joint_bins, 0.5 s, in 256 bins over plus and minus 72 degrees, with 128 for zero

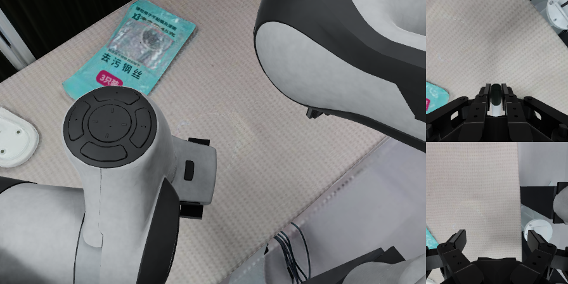R joints 0 -40 0 -154 0 111 46, 318 -252 288, -6 0 -100, -100 2 6, 85. L joints -23 -12 -18 -153 0 149 45, 341 -27 173, 13 -3 -99, -75 65 -12, 15. Camera 144 1 790, 31 -22 -92, -58 -82 0

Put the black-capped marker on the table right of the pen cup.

128 128 128 128 128 128 128 255 138 149 123 130 211 135 81 1
